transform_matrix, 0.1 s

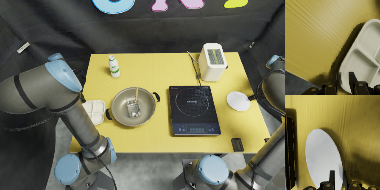R 449 -702 26, -14 75 -64, 10 -63 -77, 17. L 441 376 37, -35 -31 -88, -66 -58 47, 22. Camera -118 -33 999, 53 2 -85, 0 -100 -2
right matrix: 0.985 0.105 -0.136 0.449 0.171 -0.633 0.755 -0.702 -0.007 -0.767 -0.642 0.026; gripper: 0.017
left matrix: 0.662 -0.663 -0.349 0.441 -0.750 -0.584 -0.312 0.376 0.003 0.468 -0.883 0.037; gripper: 0.022

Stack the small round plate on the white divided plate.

right matrix: 0.985 0.107 -0.134 0.450 0.171 -0.635 0.753 -0.699 -0.004 -0.765 -0.644 0.025; gripper: 0.016
left matrix: 0.662 -0.662 -0.351 0.439 -0.749 -0.583 -0.314 0.374 0.003 0.471 -0.882 0.032
